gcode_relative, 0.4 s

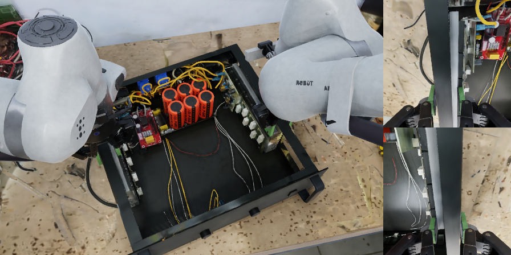R 540 -224 105, -8 0 -100, 22 -98 -1, 37. L 536 140 116, -1 0 -100, 22 -98 0, 34. Camera 204 30 771, 48 -9 -87, -19 -98 0

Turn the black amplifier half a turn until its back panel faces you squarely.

T1 G91 G1 X2.1 Y0.0 Z-0.6 A0.0 B0.1 C0.1 S0.0
T2 G91 G1 X-1.1 Y-0.2 Z-0.1 A0.0 B0.0 C0.0 S0.0
